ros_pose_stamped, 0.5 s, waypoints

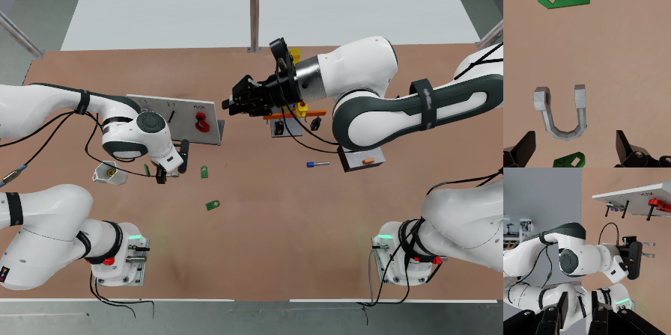R 289 75 456, -3 90 -43, 4 -43 -90, 30. L 271 378 61, -5 23 -97, -100 -1 4, 88. Camera -53 19 935, 36 1 -93, -1 -100 -1
right_pose: {position: {x: 0.2885, y: 0.0752, z: 0.4561}, orientation: {x: -0.846, y: -0.025, z: 0.005, w: 0.532}}
right_gripper: {position: 0.0300}
left_pose: {position: {x: 0.2709, y: 0.3780, z: 0.0606}, orientation: {x: -0.705, y: 0.699, z: 0.099, w: 0.068}}
left_gripper: {position: 0.0881}

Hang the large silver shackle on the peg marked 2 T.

right_pose: {position: {x: 0.2882, y: 0.0758, z: 0.4559}, orientation: {x: -0.848, y: -0.030, z: 0.002, w: 0.529}}
left_pose: {position: {x: 0.2880, y: 0.3801, z: 0.0596}, orientation: {x: -0.715, y: 0.687, z: 0.093, w: 0.091}}
left_gripper: {position: 0.0882}
